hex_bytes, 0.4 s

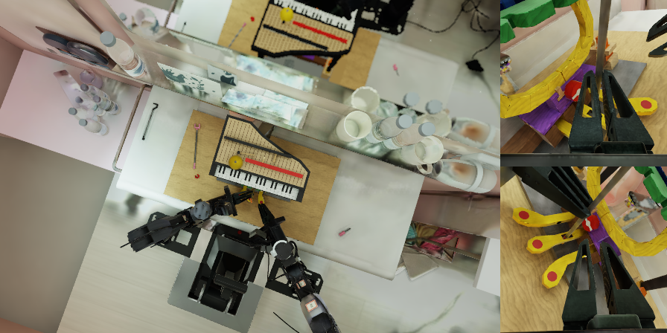R 45 1109 -79, -42 28 86, 58 -65 49, 8. L 0 1122 -33, 95 2 32, 31 25 -92, 5. Camera 1296, 0 100 6, 100 0 0

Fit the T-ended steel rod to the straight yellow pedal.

80685F79E82D7E0B7EEC88247DC82AAAA7656DAFFF
